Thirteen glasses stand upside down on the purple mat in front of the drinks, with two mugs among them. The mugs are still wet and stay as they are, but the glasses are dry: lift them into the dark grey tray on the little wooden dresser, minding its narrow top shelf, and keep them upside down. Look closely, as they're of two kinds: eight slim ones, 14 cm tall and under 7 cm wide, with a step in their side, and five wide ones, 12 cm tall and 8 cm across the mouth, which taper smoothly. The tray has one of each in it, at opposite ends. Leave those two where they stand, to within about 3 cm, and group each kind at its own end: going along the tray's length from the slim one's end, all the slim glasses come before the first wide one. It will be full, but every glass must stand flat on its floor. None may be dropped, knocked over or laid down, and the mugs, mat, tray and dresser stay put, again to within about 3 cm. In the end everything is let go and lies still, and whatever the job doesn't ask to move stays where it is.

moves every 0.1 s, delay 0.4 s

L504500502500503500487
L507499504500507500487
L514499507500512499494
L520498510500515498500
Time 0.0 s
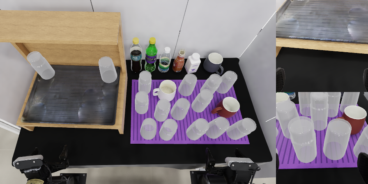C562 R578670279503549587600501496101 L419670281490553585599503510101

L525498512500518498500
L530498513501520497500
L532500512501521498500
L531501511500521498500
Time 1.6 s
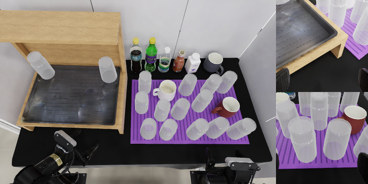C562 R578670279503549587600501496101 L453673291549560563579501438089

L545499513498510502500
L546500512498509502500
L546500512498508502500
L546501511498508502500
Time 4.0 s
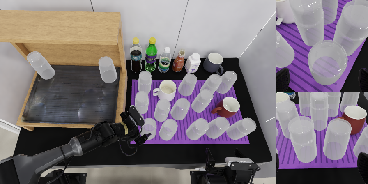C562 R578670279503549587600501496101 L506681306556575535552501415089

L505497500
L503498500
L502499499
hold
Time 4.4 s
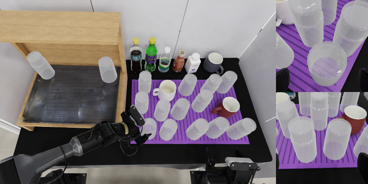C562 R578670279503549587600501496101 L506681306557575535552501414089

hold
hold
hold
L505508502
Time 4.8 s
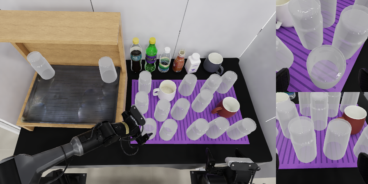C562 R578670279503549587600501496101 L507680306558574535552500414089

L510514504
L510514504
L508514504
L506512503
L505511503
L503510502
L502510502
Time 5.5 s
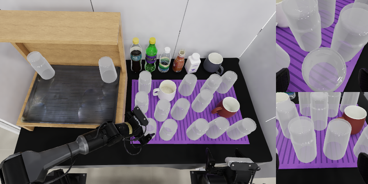C562 R578670279503549587600501496101 L510684307558574535551500414089

L501511501
L501511501
L501511501
L499509500
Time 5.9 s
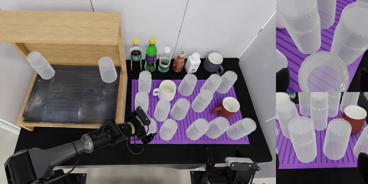C562 R578670279503549587600501496101 L513687308559573535551500414088

L498507499
L497505499
L497505499
L496505498
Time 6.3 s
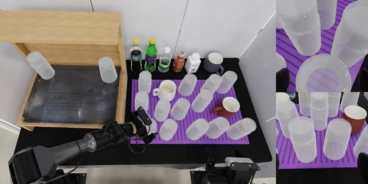C562 R578670279503549587600501496101 L514689309559573535551500414088

L496505498
L497504499
L498501500
L499500500
hold
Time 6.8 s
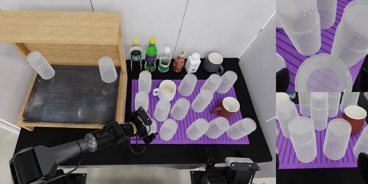C562 R578670279503549587600501496101 L514690309558573535552500414088

L499500500500500500460
L500500500500500500460
L500499500500500499460
L500499500501500500460
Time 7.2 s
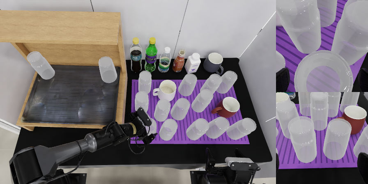C562 R578670279503549587600501496101 L513690309558574535552500414088

L500499501501500500460
L500499500500500499460
L499489501
L497479502
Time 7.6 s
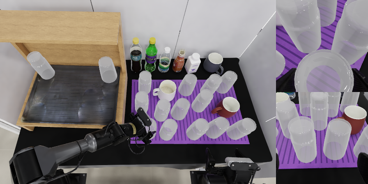C562 R578670279503549587600501496101 L513691309558574535552500414066

L490465506500497500490
L485451511500495499490
L480440518501492497490
L476436521502491497490
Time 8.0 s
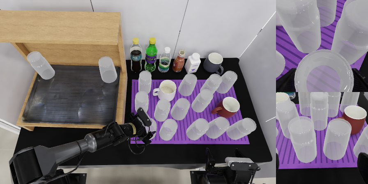C562 R578670279503549587600501496101 L513690308558574534551500414066

L474435521502491497490
L473435520502491498490
L473444519501491498490
L472452519501490498490
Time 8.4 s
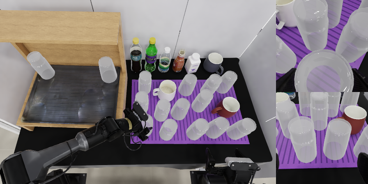C562 R578670279503549587600501496101 L508679311555576536555500416066

L469464521501489498490
L466470523502488498490
L464476525502487498490
L463479526502486498490
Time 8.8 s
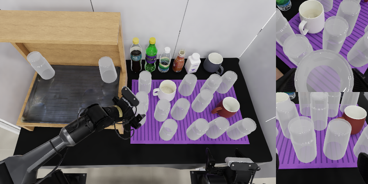C562 R578670279503549587600501496101 L499662318551575542563500422066

L463482527502486498490
L464483528503486498490
L464484528503486498490
L464485528503486498490
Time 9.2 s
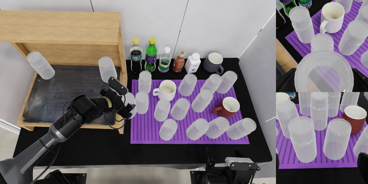C562 R578670279503549587600501496101 L488657325545576547572500431066

L464486528503485497490
L464488528503485498490
L464489528503486498490
L464489529503486498490
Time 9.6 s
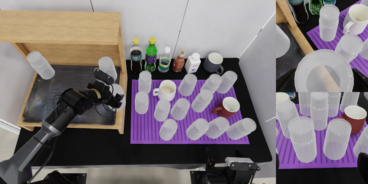C562 R578670279503549587600501496101 L476656334537576554582501443066

L464489529503486498490
L464489529503487498490
L465489530503487498490
L466489531504487499490
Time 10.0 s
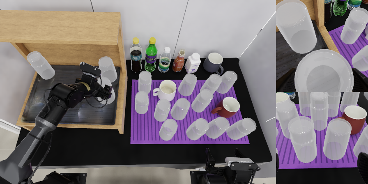C562 R578670279503549587600501496101 L463656342528576559590501457066

L478489522504492498490
L482489523504493498490
L484488524504494498490
L485488526504494498490
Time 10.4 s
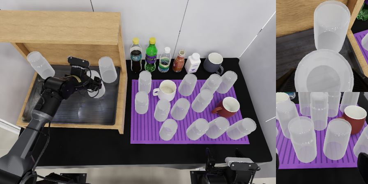C562 R578670279503549587600501496101 L451656350519576562595501470066

L490488519504495499490
L494489517504497499490
L496489516504497499490
L496489516504497499490
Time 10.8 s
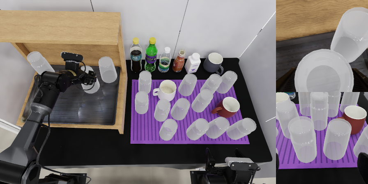C562 R578670279503549587600501496101 L444657357514576563598501478066

L496488515505498499490
L496488514505498498490
L496487514505498499490
L496487515505498499490
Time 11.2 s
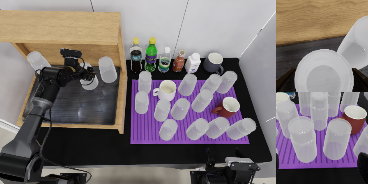C562 R578670279503549587600501496101 L443658361512577563598501481066

L497487514505498499490
L497486511505498499490
L498486508505499499490
L498485507505499499490
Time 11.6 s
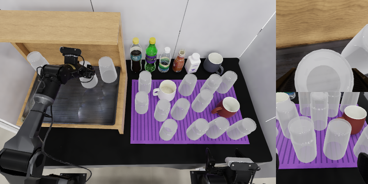C562 R578670279503549587600501496101 L441659364511577563598501482066

L498485506505499499490
L498485506505499499490
L498485506505499499490
L499488505504499499490
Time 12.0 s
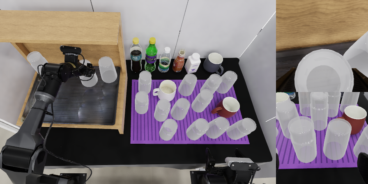C562 R578670279503549587600501496101 L441659366511577563599501483066

L499492503
L500496501
hold
hold
hold
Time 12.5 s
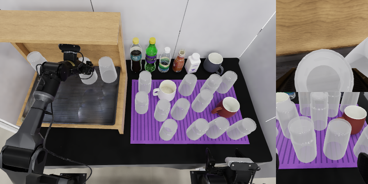C562 R578670279503549587600501496101 L441656367511574566599501483066

hold
L500505502
L500509504
L500512505
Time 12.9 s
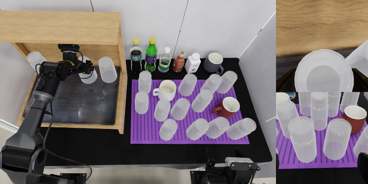C562 R578670279503549587600501496101 L441656368511574567599500484066

L500516505
L500517504
L501516502
L501515501
L500515501
L500513500
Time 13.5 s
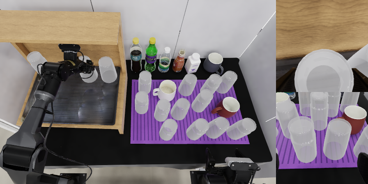C562 R578670279503549587600501496101 L441657369511573568599500484066

L500510500
L500508499
L500507499
L500506499
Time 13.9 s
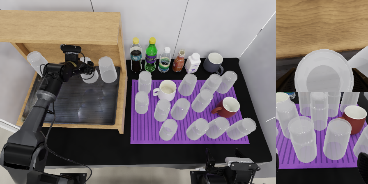C562 R578670279503549587600501496101 L441660370511573568599500484066

L499507499
L499506499
L500504499
hold
hold
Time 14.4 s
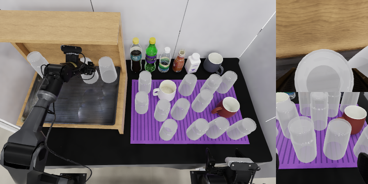C562 R578670279503549587600501496101 L441661370511573568599500484066

hold
L500501500500500500514
L500501500500500500511
L500501500500500500509
L500503498
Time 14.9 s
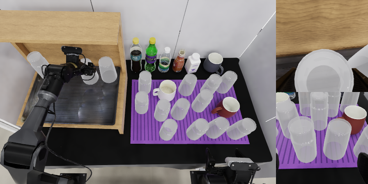C562 R578670279503549587600501496101 L441662370511574567599500484066

L500503497
L500503497
L499497494
L498490490
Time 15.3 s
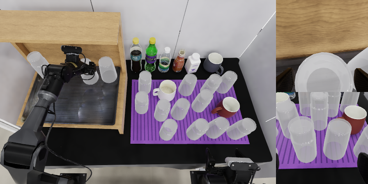C562 R578670279503549587600501496101 L441661371511572568599500484077

L498481483
L498474479
L504473472500502500500
L510476467500504500500
L523487468499508500500
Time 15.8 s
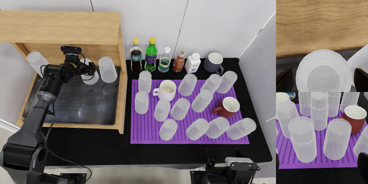C562 R578670279503549587600501496101 L441660369511573567599500484077

L532499470498511501500
L538510475497512501500
L540514478498513501500
L541515482499513501500
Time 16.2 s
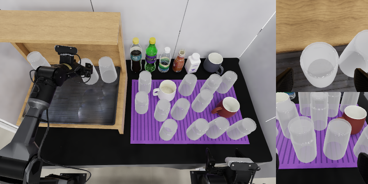C562 R578670279503549587600501496101 L442651361512572568598500482077

L541514484500512500500
L541514486501512500500
L541515486501512499500
L541515487501512499500
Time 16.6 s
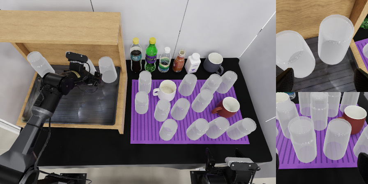C562 R578670279503549587600501496101 L454653352520574564595500470077

L541516487501512500500
L542517487501512500500
L543520487500512500500
L542521487500511500500
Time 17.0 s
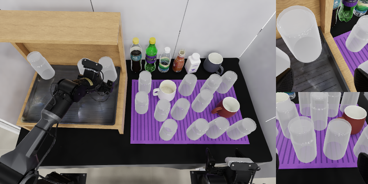C562 R578670279503549587600501496101 L467658347529574561590500457077

L542521487500511500500
L529515492500508500500
L526514493500507500500
L525514492500507500500
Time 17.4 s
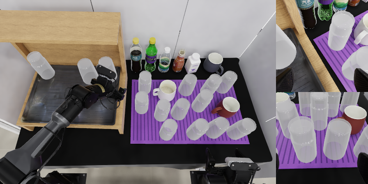C562 R578670279503549587600501496101 L480663343537573557584500446077

L527514491499507500500
L520512493499505500500
L517511495499504500500
L516510496500503500500
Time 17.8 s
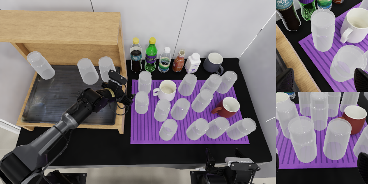C562 R578670279503549587600501496101 L489667340542573554579501438077

L516510496500503500500
L514510496
L512509497499502500500
L511509497499502500500
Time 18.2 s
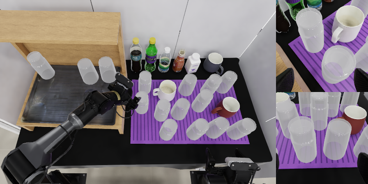C562 R578670279503549587600501496101 L495670338545573552575501434077

L511509497499503500500
L512508497
L510507498
L508505498
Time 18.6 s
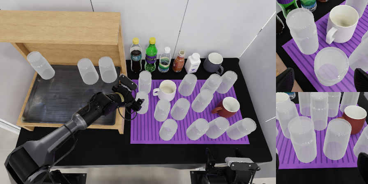C562 R578670279503549587600501496101 L498672337546573551574500432077

L506504499
L505503499
L505503499
L505503499
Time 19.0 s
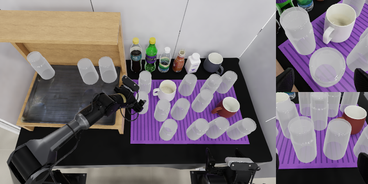C562 R578670279503549587600501496101 L500674337547573550573500431077

L504502499
L502501499
hold
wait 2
L504509503
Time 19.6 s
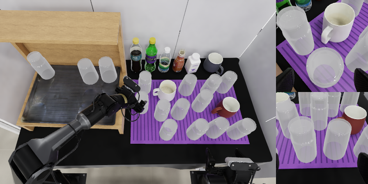C562 R578670279503549587600501496101 L501675337547574549572500431077

L507515505
L507517506
L505516505
L504514504
L503512504
L502511503
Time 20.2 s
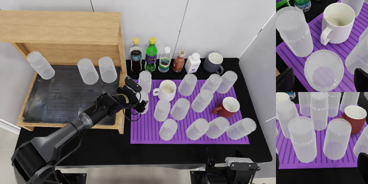C562 R578670279503549587600501496101 L503677338547573549572500430077

L502510503
L502510503
L502510503
L501509502
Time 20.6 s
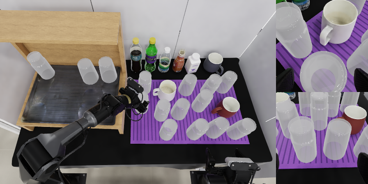C562 R578670279503549587600501496101 L504681339547573549572500430077

L500506501
L499503500
L499502500
L499502500
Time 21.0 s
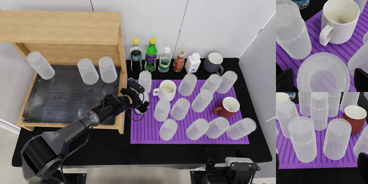C562 R578670279503549587600501496101 L505684340547573549572500430077

L499502500
L499502500
L499501500
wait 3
L499500500500500500460
L499500500500500500460
L499500500500500500460
L499500500500500500460
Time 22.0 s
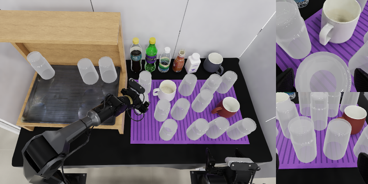C562 R578670279503549587600501496101 L506685340547573549572500430077

L499500500500500500460
L499500500500500500460
L499490500
L498479500
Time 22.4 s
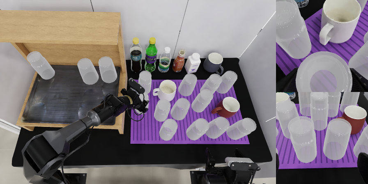C562 R578670279503549587600501496101 L505685340547573549572500430060

L495463500
L492448501501499500490
L490431504503498498490
L488421505504497496490
L482420505505496497490
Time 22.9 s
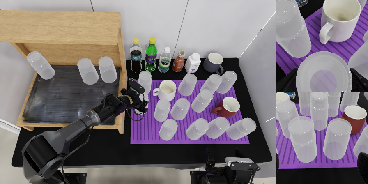C562 R578670279503549587600501496101 L505685340546575547572500430060

L478423504504496497490
L471437504504494498490
L466449504503493498490
L460463504503492498490
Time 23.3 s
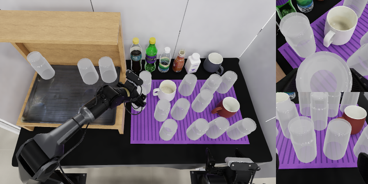C562 R578670279503549587600501496101 L502669340544576547573500432060

L456471504504490498490
L455476504504490498490
L455482503504489498490
L455486503503489499490
